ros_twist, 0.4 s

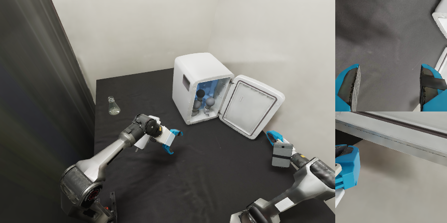R 416 -555 104, 94 8 -35, 33 19 93, 0. L 310 9 173, 32 -39 -87, 73 -48 48, 85. Camera -130 76 869, 68 -3 -73, -2 -100 3

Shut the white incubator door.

right_twist: {linear: {x: 0.157, y: 0.016, z: -0.018}, angular: {x: 0.00, y: 0.00, z: 0.00}}
right_gripper: {position: 0.000}
left_twist: {linear: {x: 0.000, y: 0.000, z: 0.000}, angular: {x: 0.00, y: 0.00, z: 0.00}}
left_gripper: {position: 0.086}
